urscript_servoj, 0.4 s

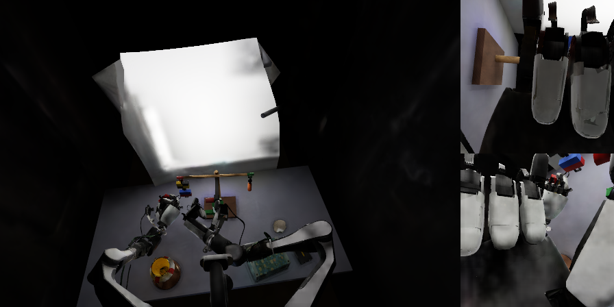R joints -13 -77 29 -100 -46 -70, 422 40 324, 85 -21 -48, -24 -97 0, 66, tips 41 113 69, 43 20 77, 27 72 3, 40 72 -13, 54 69 -27. L joints 61 -77 94 2 -69 129, 577 262 106, 87 13 -48, 38 -79 47, 52, tips 29 -102 69, 26 -24 72, 28 -67 7, 43 -64 -4, 59 -60 -15. Camera -71 -33 1175, 65 -4 -76, -9 -100 -3
servoj([-0.2205, -1.3454, 0.5098, -1.7471, -0.8080, -1.2287]) # right
rq_move(75) # right
set_thumb([0.041, 0.113, 0.069]) # right
set_index([0.043, 0.020, 0.077]) # right
set_middle([0.027, 0.072, 0.003]) # right
set_ring([0.040, 0.072, -0.013]) # right
set_little([0.054, 0.069, -0.027]) # right
servoj([1.0668, -1.3480, 1.6405, 0.0304, -1.1990, 2.2448]) # left
rq_move(112) # left
set_thumb([0.029, -0.102, 0.069]) # left
set_index([0.026, -0.024, 0.072]) # left
set_middle([0.028, -0.067, 0.007]) # left
set_ring([0.043, -0.064, -0.004]) # left
set_little([0.059, -0.060, -0.015]) # left

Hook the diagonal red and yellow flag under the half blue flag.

rq_move(63) # right
set_thumb([0.041, 0.112, 0.069]) # right
servoj([1.0744, -1.3649, 1.7045, 0.3232, -1.2184, 2.2660]) # left
rq_move(161) # left
